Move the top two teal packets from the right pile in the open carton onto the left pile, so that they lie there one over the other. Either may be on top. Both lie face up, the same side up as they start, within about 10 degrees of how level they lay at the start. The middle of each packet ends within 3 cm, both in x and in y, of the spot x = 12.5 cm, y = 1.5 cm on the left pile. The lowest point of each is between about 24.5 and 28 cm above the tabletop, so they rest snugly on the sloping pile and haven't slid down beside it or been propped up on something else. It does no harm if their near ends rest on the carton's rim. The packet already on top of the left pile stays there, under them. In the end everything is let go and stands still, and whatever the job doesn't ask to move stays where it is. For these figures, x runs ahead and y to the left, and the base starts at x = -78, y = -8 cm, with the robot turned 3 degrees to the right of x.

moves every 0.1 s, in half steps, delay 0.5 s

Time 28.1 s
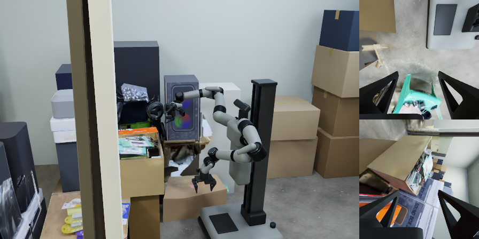C520 R475691770458539418495409459089e571658818 L537771663501600502598499522090e600683620

B520498511
B520499511
B520499511
B520499510
B519499510
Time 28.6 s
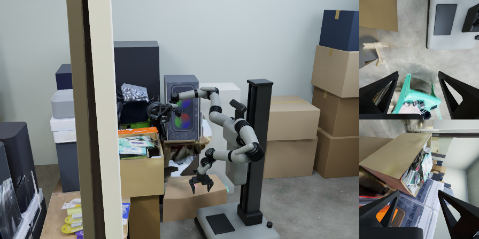C520 R467691766461539417497409459089e563658816 L532771660501600502597499525090e597683619

B519498510
B519498510
B520498510
B520498510
B520499511
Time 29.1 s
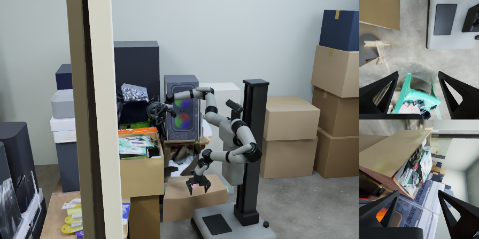C520 R460691761463539416498409459089e554658814 L528771657501600502596499527090e593683618

B520499511
B520499511
B520499510
B520498510
B520498510
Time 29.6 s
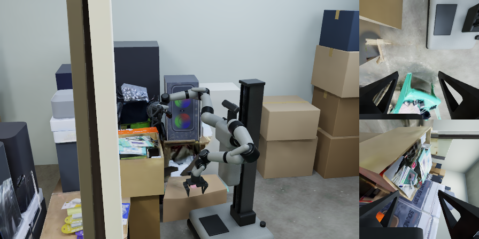C520 R453691757465539415499409459089e545658812 L524771655501600502595499530090e590683617

B520498510
B520498510
B520498510
B520499510
B519499510
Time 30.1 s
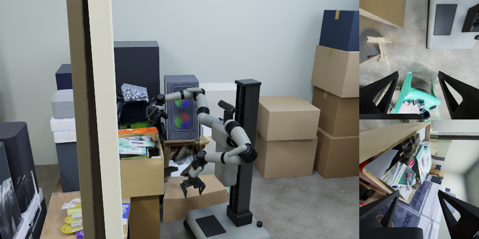C520 R446691751468539414500409459089e537658810 L520771651501600502594499533090e587683616

B519499511
B519498511
B520498510
B520498510
B520498510
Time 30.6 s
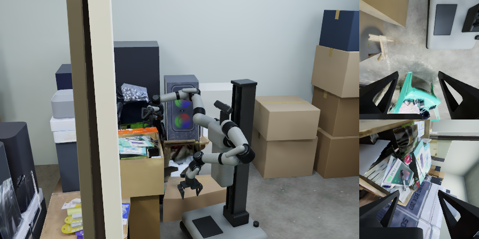C520 R439691746470539413501409459089e528658807 L515771648501600502594499535090e584683615

B520498510
B520498510
B515499507
B510500504
B506500502
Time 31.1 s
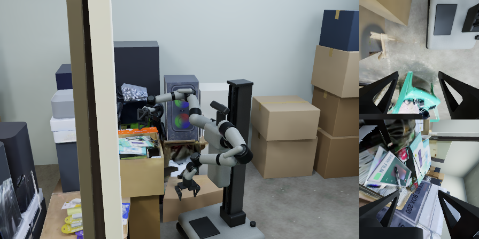C520 R432691741472539412502409459089e520658804 L512771645501600502593499538090e581683613

hold
hold
hold
hold
R503500488507498499460
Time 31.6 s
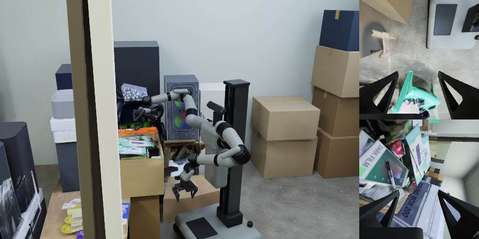C520 R428691737474539412503409459089e514658802 L508771643501600502592499540090e578683612

R504500477513498499460
R506498468514498498460
R504500477510498498460
R503502479510498498461
R503504475512498499476
R504502467514498498500
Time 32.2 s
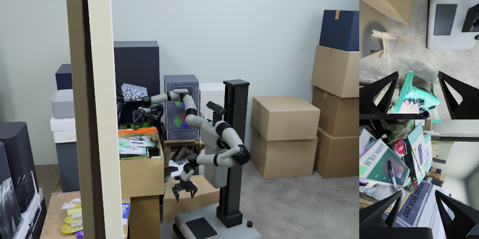C520 R428691735475544414504411454055e513658802 L508771643501600502592499540090e578683612

R503504469514498498500
R504506476512498499500
R504506476512498497500
R504504471512498497500
R504502467514498498500
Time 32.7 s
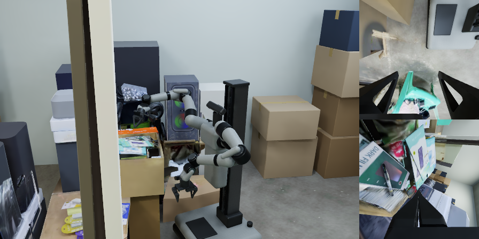C520 R428691729476554419504418444000e512658801 L508771643501600502592499540090e578683612

R505510469515498496500e474540508
R505508474511498496500e475544511
R505506474508498497500
R504506471512498497500
R506508468513498495500
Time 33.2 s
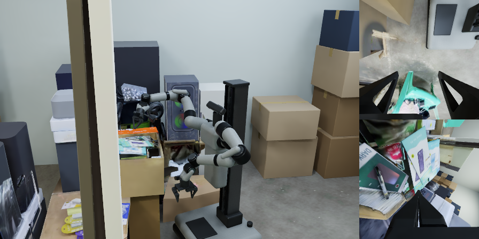C520 R429692722477564427505426433000e509662801 L508771643501600502592499540090e578683612

R503526475517498492500
R497524483516500494500
R503506475512498497500
R504498471513498499500
R503498469516498498500
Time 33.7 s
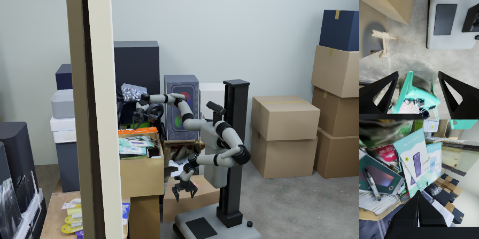C520 R431690714479572434508434426000e504667800 L508771643501600502592499540090e578683612

R505504469514498498500
R503506475512498497500
R504504476512498497500
R502502472514498498500
R507506470518496499500
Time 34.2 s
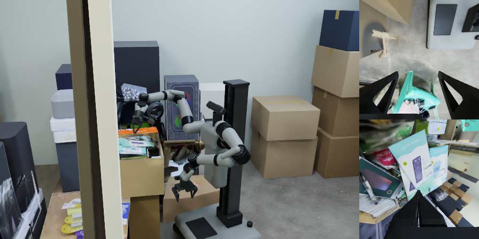C520 R431694709481581445506445417000e502657792 L508771643501600502592499540090e578683612

R507506470519496497500
R506506476514498498500
R504504476514498498500
R506504472516496498500
R506504468519496497500
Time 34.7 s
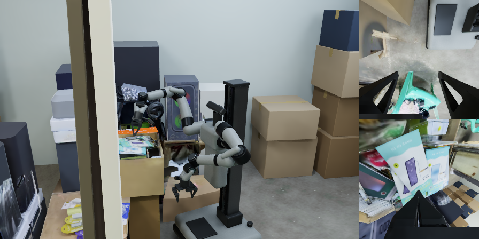C520 R431695703482587454507455411000e501650782 L508771643501600502592499540090e578683612

R508506468517496497500
R504506476514498498500
R507508475514496498500e483508475
R508506473516496498500e478514477
R506510472515496496500
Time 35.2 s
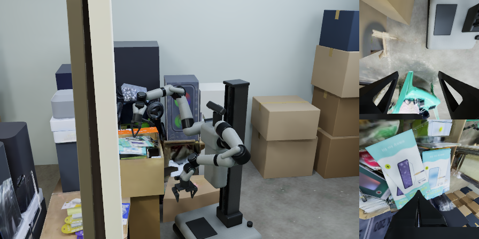C520 R432695696484593466508467406000e500645771 L508771643501600502592499540090e578683612

R500510476514500498500
R501508483512498499500
R506512487505498498500e478524505
R505514489e474532519
R499518493
